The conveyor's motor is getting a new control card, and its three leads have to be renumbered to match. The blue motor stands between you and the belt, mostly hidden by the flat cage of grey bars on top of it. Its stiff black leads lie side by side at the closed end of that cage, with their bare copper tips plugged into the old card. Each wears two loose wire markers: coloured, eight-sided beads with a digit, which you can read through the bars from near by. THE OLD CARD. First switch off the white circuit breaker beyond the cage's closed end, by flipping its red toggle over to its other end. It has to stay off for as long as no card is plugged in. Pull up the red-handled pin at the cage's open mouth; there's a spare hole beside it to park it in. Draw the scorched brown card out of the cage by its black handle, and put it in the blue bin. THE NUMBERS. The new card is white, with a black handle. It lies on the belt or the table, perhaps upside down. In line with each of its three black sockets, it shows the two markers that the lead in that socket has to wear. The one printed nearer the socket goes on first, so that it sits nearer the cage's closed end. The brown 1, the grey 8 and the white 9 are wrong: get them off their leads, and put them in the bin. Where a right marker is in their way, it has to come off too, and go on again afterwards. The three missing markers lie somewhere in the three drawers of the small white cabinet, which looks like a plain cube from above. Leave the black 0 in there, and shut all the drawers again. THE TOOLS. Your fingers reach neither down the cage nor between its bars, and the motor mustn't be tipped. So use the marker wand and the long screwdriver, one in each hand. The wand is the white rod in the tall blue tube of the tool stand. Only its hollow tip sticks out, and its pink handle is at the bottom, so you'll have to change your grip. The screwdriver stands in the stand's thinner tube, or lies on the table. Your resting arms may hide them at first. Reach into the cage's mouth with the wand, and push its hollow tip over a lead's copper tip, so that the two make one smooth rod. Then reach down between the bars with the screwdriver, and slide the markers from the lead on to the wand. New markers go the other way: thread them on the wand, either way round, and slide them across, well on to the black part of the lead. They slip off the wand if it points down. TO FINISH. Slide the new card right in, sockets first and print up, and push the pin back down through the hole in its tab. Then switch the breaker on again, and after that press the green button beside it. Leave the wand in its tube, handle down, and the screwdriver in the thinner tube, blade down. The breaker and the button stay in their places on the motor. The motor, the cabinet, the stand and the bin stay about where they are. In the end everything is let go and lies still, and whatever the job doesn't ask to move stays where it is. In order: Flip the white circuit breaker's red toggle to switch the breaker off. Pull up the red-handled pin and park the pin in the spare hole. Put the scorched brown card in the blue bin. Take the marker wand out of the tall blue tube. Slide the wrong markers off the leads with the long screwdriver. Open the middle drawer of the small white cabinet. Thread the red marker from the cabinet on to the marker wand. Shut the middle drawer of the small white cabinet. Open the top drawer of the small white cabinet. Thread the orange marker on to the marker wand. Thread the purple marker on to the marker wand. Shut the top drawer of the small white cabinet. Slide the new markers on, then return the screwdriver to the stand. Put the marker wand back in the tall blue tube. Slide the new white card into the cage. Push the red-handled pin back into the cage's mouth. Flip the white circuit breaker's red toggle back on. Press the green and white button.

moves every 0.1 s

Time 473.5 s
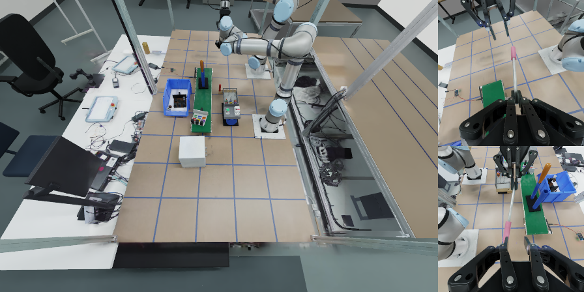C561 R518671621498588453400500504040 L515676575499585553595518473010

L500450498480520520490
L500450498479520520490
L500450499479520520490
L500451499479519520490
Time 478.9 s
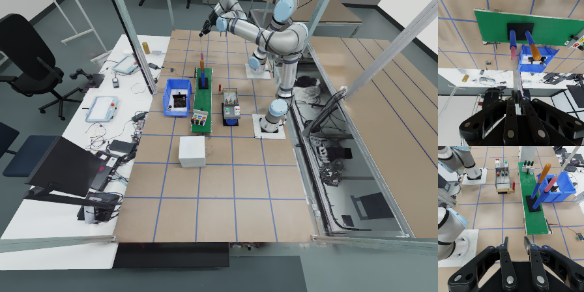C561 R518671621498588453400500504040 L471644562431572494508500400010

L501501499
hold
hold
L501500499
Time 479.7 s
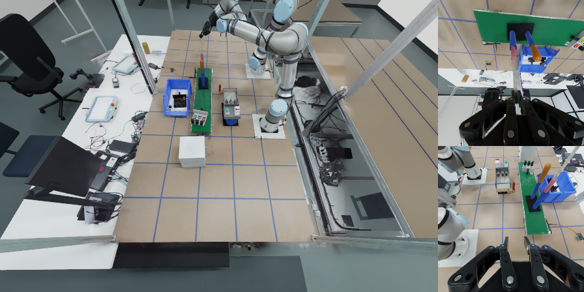C561 R518671621498588453400500504040 L471646562430572494508500400010

L500501500
hold
L500501500
L501502500
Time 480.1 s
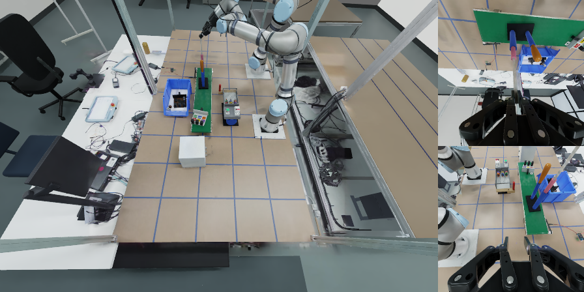C561 R518671621498588453400500504040 L471646562430571494508500400010

L501502500
L501503500
L501502500
L500502500
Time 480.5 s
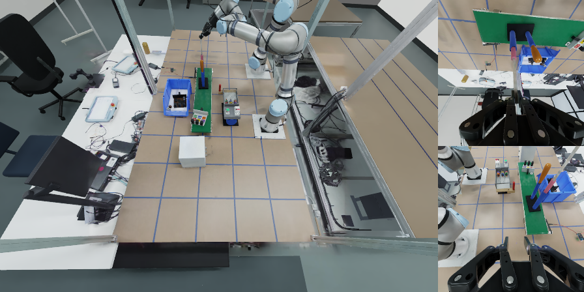C561 R518671621498588453400500504040 L471647562430572494508500400010

L500502500
hold
hold
hold
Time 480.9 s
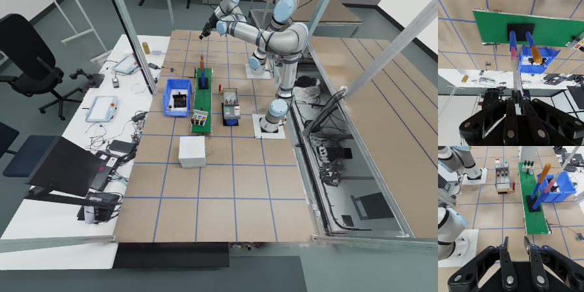C561 R518671621498588453400500504040 L471648562430571494508500400010

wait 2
L501505500
L501510500
L501516500
L500519500
L500521500
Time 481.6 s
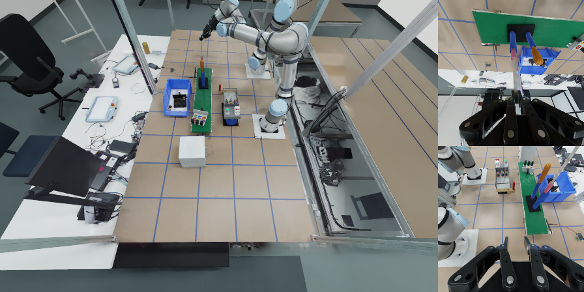C561 R518671621498588453400500504040 L471651562430571494508500400010

L500522500
L500524500
L500525500
L500525500
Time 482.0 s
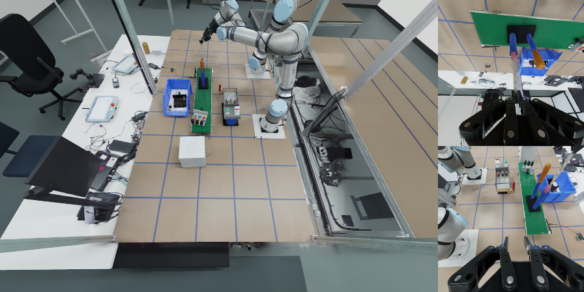C561 R518671621498588453400500504040 L471656562430571495508500400010

L500525500
L500525500
L500525500
L499525501
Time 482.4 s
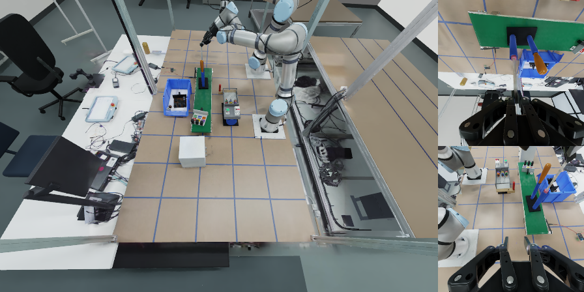C561 R518671621498588453400500504040 L471661562430571495508500400010

L499525501
L499525501
L500525500
L500525500
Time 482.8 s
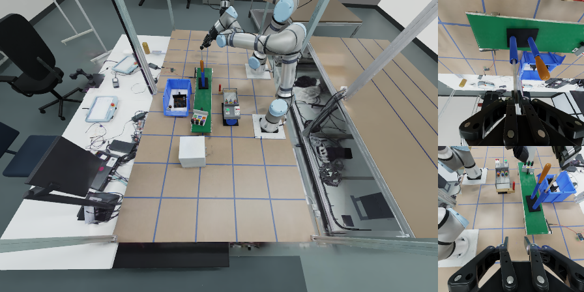C561 R518671621498588453400500504040 L471667562430571495508500400010

L500525500
L500525500
L500525500
L499520500
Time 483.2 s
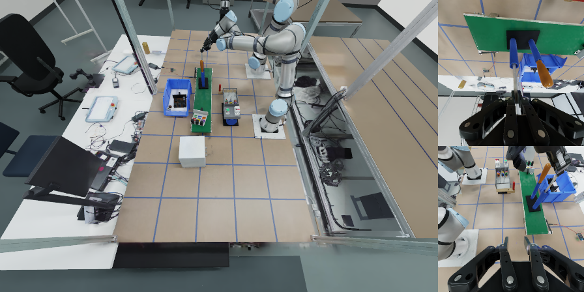C561 R518671621498588453400500504040 L471672562430571495508500400010

L499519500
L499518500
L499516500
L500516500
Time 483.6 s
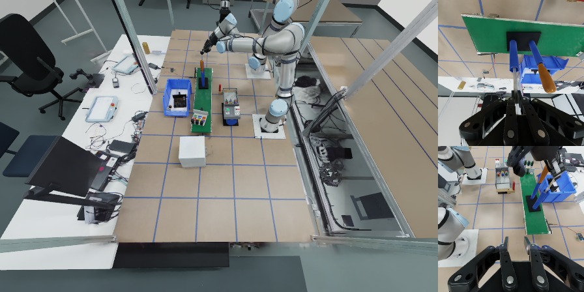C561 R518671621498588453400500504040 L471676562430571495508500400010

L500516500
L500515500
L500514500
L500513500
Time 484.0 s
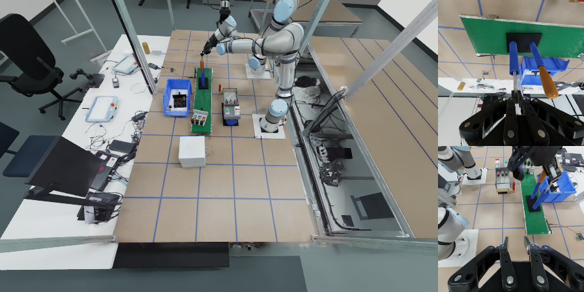C561 R518671621498588453400500504040 L471679562430571495508500400010

L500512500
L499511500
L499510500
L499509500
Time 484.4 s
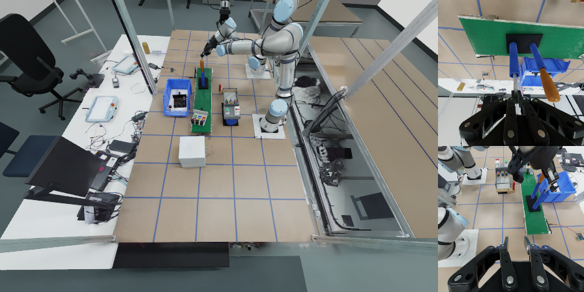C561 R518671621498588453400500504040 L471681562430571495508500400010

L499509500
L500508500
L500507500
L500507500
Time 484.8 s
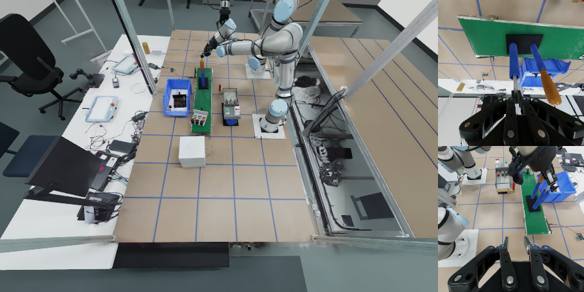C561 R518671621498588453400500504040 L471683562430571495508500400010

L500506500
L500506500
L500506500
L500506500
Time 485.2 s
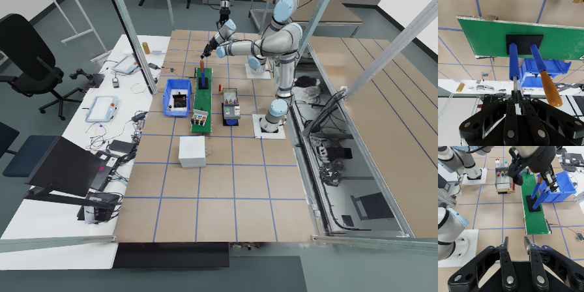C561 R518671621498588453400500504040 L471684562430571495508500400010

L500506500
L499507500
L499507500
L499507500
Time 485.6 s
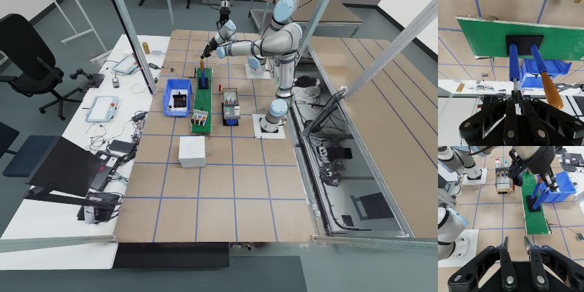C561 R518671621498588453400500504040 L471685562430571495508500400010

L500506500
L500505500
L500504500
L500503500
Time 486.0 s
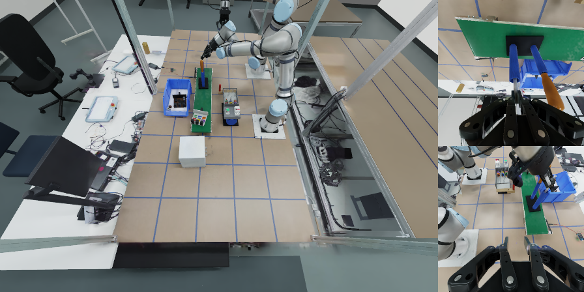C561 R518671621498588453400500504040 L471686562430571495508500400010

L500503500
L500502500
hold
hold
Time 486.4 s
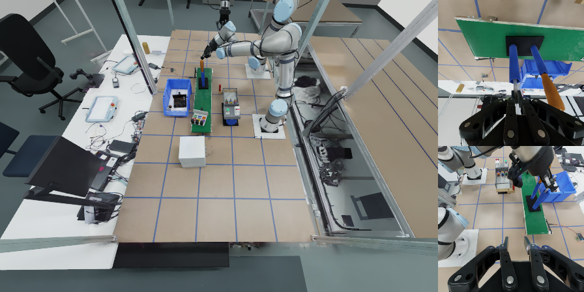C561 R518671621498588453400500504040 L471686562430571495508500400010

hold
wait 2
L500500500500500501524
L500500500500500501524
L500500500500500501523
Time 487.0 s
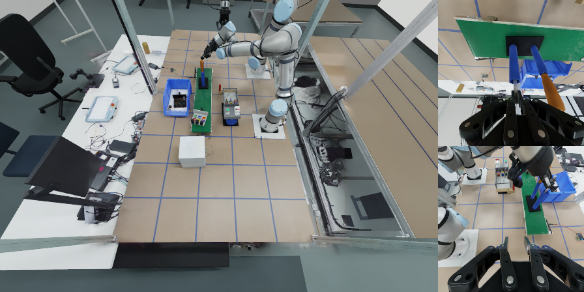C561 R518671621498588453400500504040 L471686562430571494508500400014

L500500500500500501524
L500500501500500500516
hold
hold
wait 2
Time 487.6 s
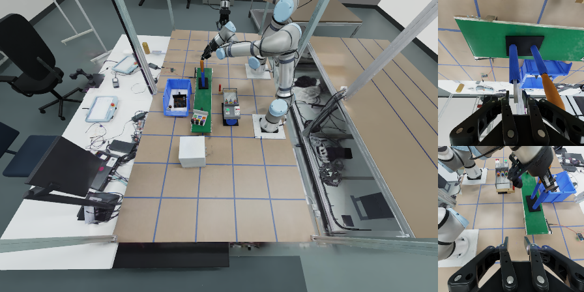C561 R518671621498588453400500504040 L471687562430571494508500400034

hold
hold
hold
L515484501
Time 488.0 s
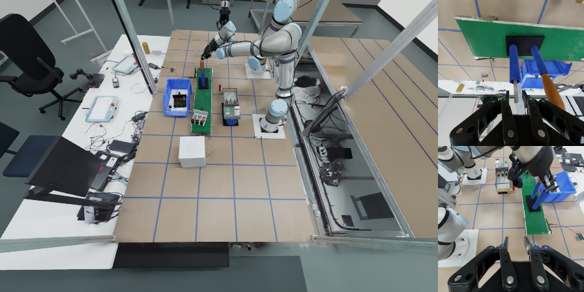C561 R518671621498588453400500504040 L471686562430571494508500400034

L531468502
L534464501499502500500
L532464499
L524471496498505499500
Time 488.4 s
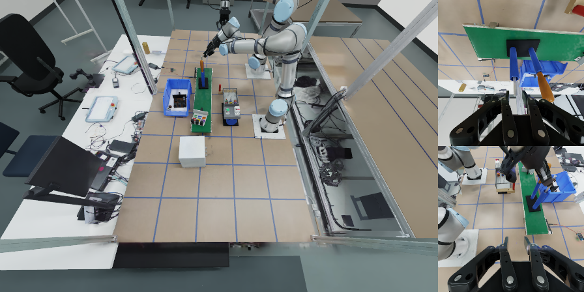C561 R518671621498588453400500504040 L478680563430571495507499400034

L517477494497507498500
L511480489495512496500
L507481486493515494500
L503481481491519493500
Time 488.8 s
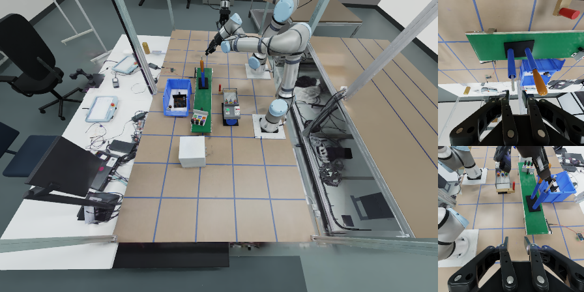C561 R518671621498588453400500504040 L481675561432573498498496400034

L501481478490523491500
L500480476489525490500
L499480475489527490500
L499479474488527490500
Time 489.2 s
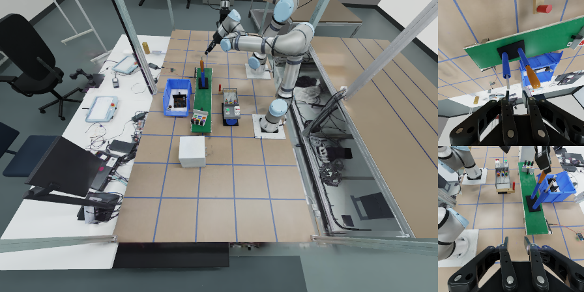C561 R518671621498588453400500504040 L481671556439579504478488403034

L499478474488528490500
L499477473488528490500
L499477473488528490500
L499477473488528490500
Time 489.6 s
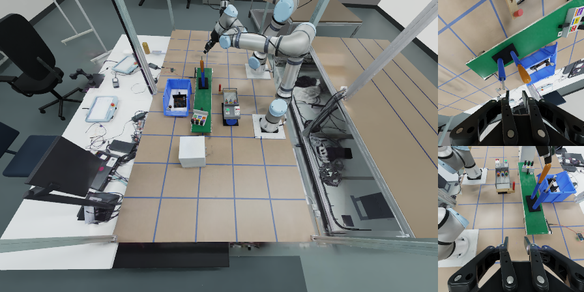C561 R518671621498588453400500504040 L481667550446584508458482411034

L499477473488528490500
L499478473488528490500
L499478473488528490500
L500478473488527490500
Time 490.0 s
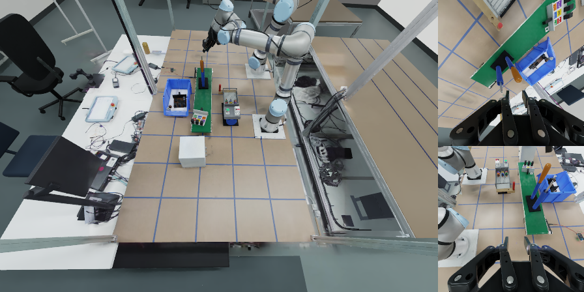C561 R518671621498588453400500504040 L480661543458590511434478428034

L500478473488527490500
L500482479491521492500
L500487485494514495500
L500493491497508497500
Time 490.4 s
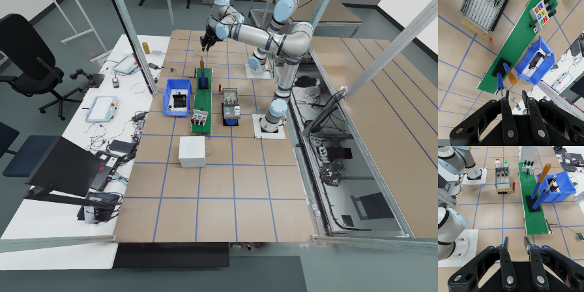C561 R518671621498588453400500504040 L480657538466593511421478443034

L499497495499504498500
L499499498
hold
hold
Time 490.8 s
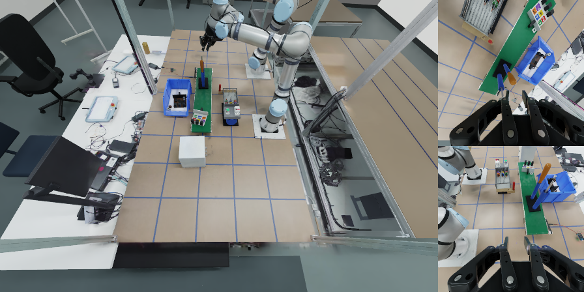C561 R518671621498588453400500504040 L480656537467594511419478445034

hold
L499502498499501500500
L496509492498502500500
L491519482495505499500
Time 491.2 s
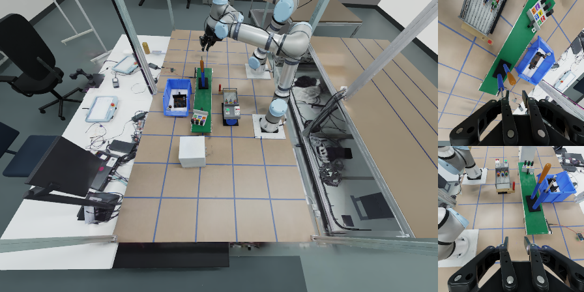C561 R518671621498588453400500504040 L480657537468594511419478446034

L485532470493509498500
L480544458490512497500
L477556445488516496500
L476566434486519494500
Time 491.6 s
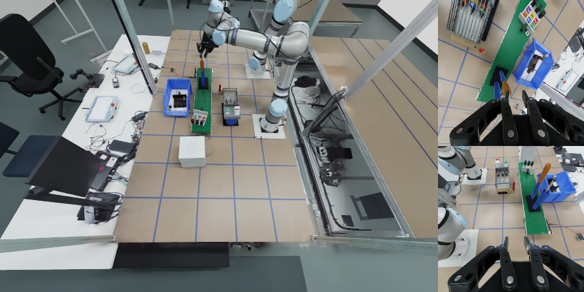C561 R518671621498588453400500504040 L475666528471595507414477456034

L477574425485522493500
L480579417485524491500
L484583411485525490500
L490585408486526488500
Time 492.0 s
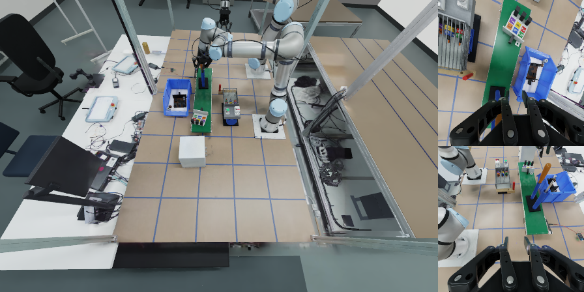C561 R518671621498588453400500504040 L470684509478598500405478476034

L496584407487527487500
L502582409489527487500
L508577413491526487500
L512571420493524487500
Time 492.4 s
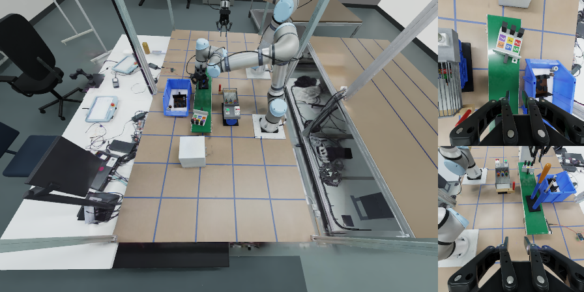C561 R518671621498588453400500504040 L469704487488599494401488500034

L515563428494522488500
L516554439495519489500
L515544451497516491500
L513532464498512493500
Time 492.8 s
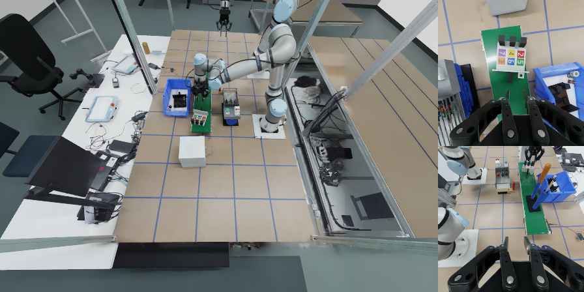C561 R518671621498588453400500504040 L473717471496600491401497517034

L509521477499507496500
L506512487499504498500
L503507494
L502503497
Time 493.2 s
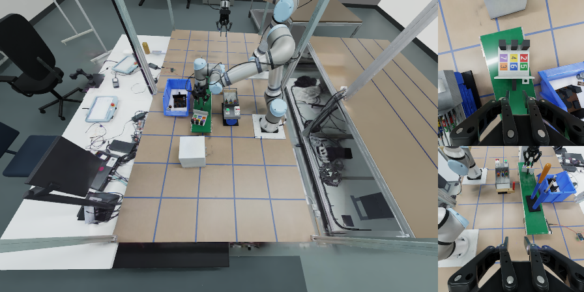C561 R518671621498588453400500504040 L474721467498600491402500521034

L501502499
hold
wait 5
L500504499
L499509498
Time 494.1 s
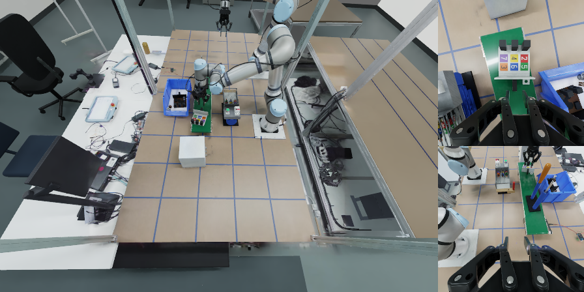C561 R518671621498588453400500504040 L475722467498599490402500521034

L499514497
L499516496
L499515496
L499514496
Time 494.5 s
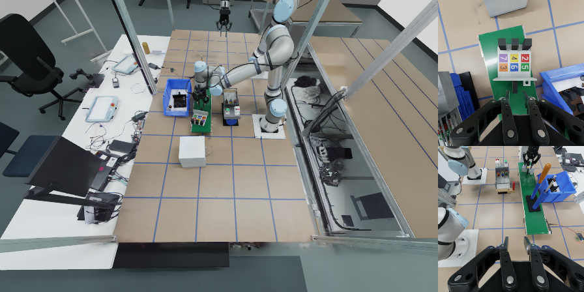C561 R518671621498588453400500504040 L474725466498599490402500521034

L499513496
L499513497
L500510497
L500510498
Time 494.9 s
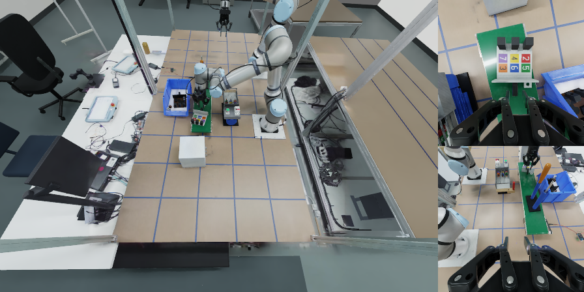C561 R518671621498588453400500504040 L474728466498599490402500521034

L500509498
L500509498
L499509498
L499507498
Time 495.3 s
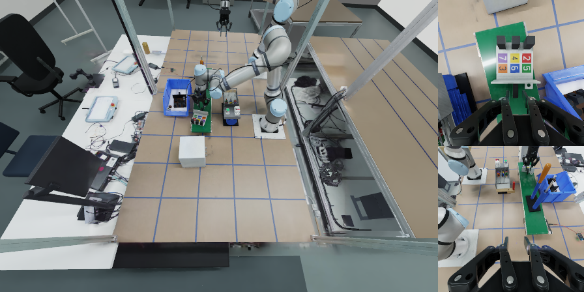C561 R518671621498588453400500504040 L474730465498599490402500521034

L499506498
L500506499
L500506499
L500506499
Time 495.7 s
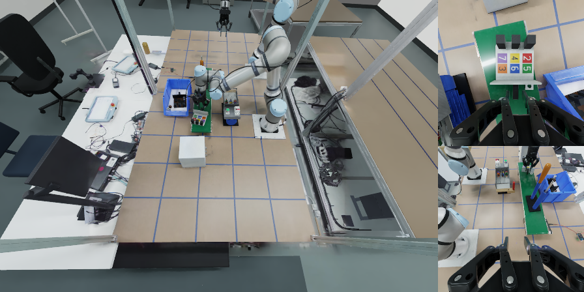C561 R518671621498588453400500504040 L474731465498599490402500521034

L500506499
L500505499
L500505499
L500504499
